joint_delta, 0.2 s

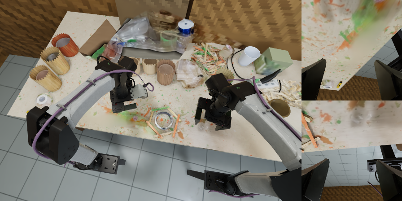R joints 27 95 78 -73 0 36, 228 -172 117, 0 -1 -100, -17 -99 1, 86. L joints -19 96 78 -73 0 51, 271 246 116, 0 -1 -100, -94 -34 0, 87. Camera 38 53 747, 39 6 -92, 15 -99 0

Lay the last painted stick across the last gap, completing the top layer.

R500500500500500500501 L502500498497502503501
